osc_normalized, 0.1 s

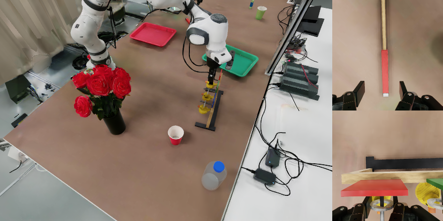R 697 -381 132, 9 2 -100, 19 -98 0, 38. L 265 310 158, -7 4 -100, -66 -75 2, 61. Camera 860 -1144 865, -31 50 -81, 87 50 -3

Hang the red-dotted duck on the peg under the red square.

[0.009, 0.008, 0.005, 0.005, -0.004, 0.000, 1.00, 0.003, 0.002, -0.001, 0.000, 0.000, 0.000, -0.39]
